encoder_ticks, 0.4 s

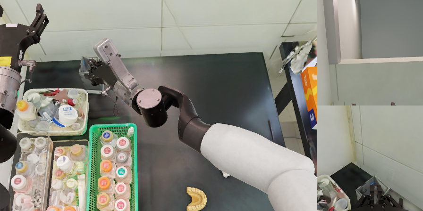R joints 58 -5 -92 -40 69 -7 -7, 609 205 149, 69 66 -29, 69 -72 0, 6. L joints -6 21 -6 -125 -27 40 10, 539 287 431, 100 0 2, 0 -100 0, 71. Camera 111 23 897, 44 0 -90, 0 -100 0
2709,1988,1005,1588,2837,1973,1967,6,1977,2284,1984,623,1745,2499,2164,71

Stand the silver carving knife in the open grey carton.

2704,1982,1003,1599,2836,1971,1970,0,1977,2284,1984,623,1745,2499,2164,71
